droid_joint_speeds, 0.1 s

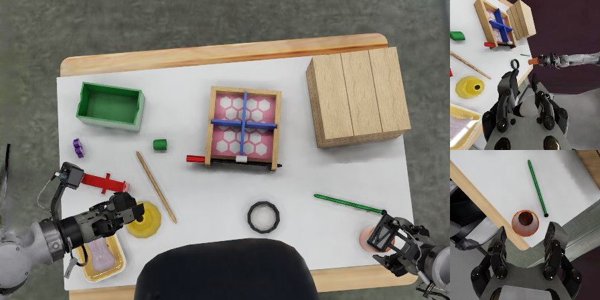R joints -107 14 42 -117 -39 3 -8, 178 -350 98, 32 39 -86, 77 -64 0, 80. L joints 48 -11 -4 -113 -18 -29 -6, 278 155 230, 32 -88 -35, -28 -44 85, 25. Camera 186 -9 1345, 17 -1 -99, -8 -100 0

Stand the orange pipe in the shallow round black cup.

[-0.01, -0.29, 0.20, 0.23, -0.39, -0.31, 0.21, 0.33, 0.00, 0.00, 0.00, 0.00, 0.00, 0.00, 0.00, 0.80]
